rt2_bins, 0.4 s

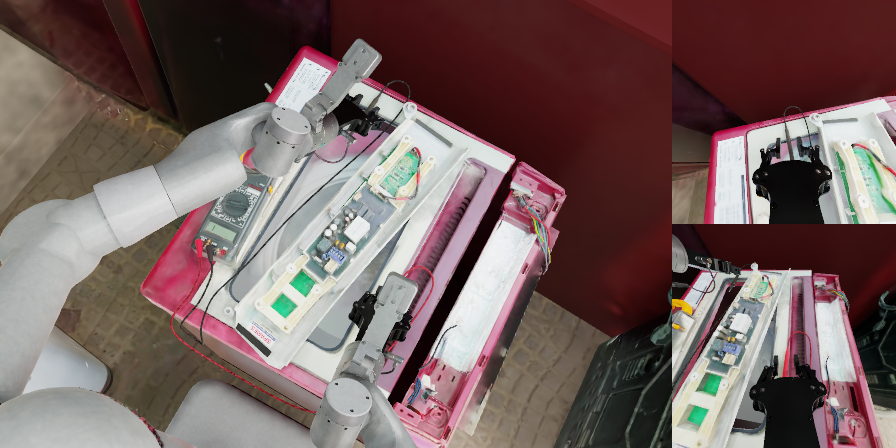R 416 -88 42, 77 10 -64, 11 -99 -3, 28. L 688 103 34, 73 -14 -67, -19 -98 0, 29. Camera 180 -137 1134, 26 16 -95, 49 -87 -1

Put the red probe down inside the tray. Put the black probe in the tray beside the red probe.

0 129 128 120 124 127 125 153 130 127 120 128 128 128 154
